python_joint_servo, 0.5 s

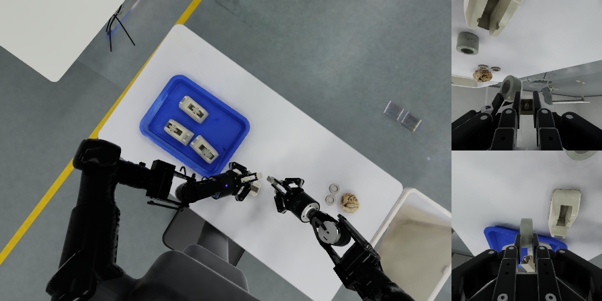R joints 78 -15 -45 74 63 13 -7, 333 -49 144, 10 59 -80, -98 -9 -19, 18. L joints -37 23 5 -94 123 6 28, 308 33 147, 58 -58 -57, 70 71 0, 17. Camera 306 148 1003, 3 2 -100, 56 -83 0
right.servo_j([1.363, -0.265, -0.782, 1.290, 1.098, 0.222, -0.129])
right.gripper.move(0.018)
left.servo_j([-0.648, 0.404, 0.095, -1.648, 2.139, 0.101, 0.491])
left.gripper.move(0.017)

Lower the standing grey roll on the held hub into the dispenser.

right.servo_j([1.406, -0.206, -0.591, 1.521, 1.757, -0.021, 0.332])
right.gripper.move(0.000)
left.gripper.move(0.011)
